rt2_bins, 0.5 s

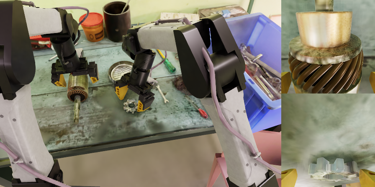R 308 59 18, -35 28 -89, -61 -79 -1, 74. L 376 250 44, 1 0 -100, 18 -98 0, 94. Camera -79 2 561, 62 4 -79, 3 -100 -2

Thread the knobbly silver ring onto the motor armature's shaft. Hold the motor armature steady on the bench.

0 129 128 128 127 129 127 55 128 128 128 128 127 128 0
